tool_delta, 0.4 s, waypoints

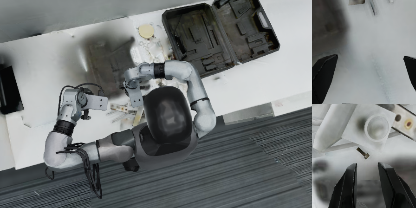R 33 961 214, 4 99 -16, -97 -1 -26, 24. L -133 909 144, 18 98 -3, -7 -1 -100, 82. Camera 1023, 14 97 17, 99 -14 0

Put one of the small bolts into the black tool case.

R494498523508508470499 L500500500
